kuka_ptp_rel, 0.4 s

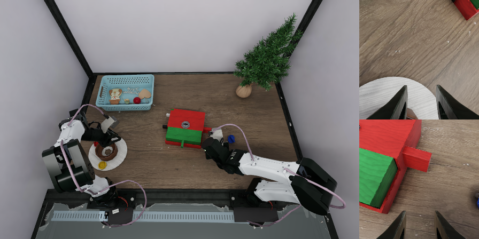R joints 53 67 26 -12 32 33, 235 -144 76, 73 9 -68, 14 -99 3, 28. L joints 24 86 52 -55 40 65, 262 304 100, 28 -57 -77, -69 -67 25, 28. Camera -168 -8 952, 52 2 -85, 0 -100 -2

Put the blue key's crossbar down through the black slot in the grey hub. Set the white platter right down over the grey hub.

R: PTP_REL {A1 -26.13, A2 -11.05, A3 -4.16, A4 -4.20, A5 -25.99, A6 -26.76}
R: GRIP(28.5)
L: PTP_REL {A1 0.91, A2 -0.50, A3 1.90, A4 -1.85, A5 -8.29, A6 -6.01}
L: GRIP(27.5)
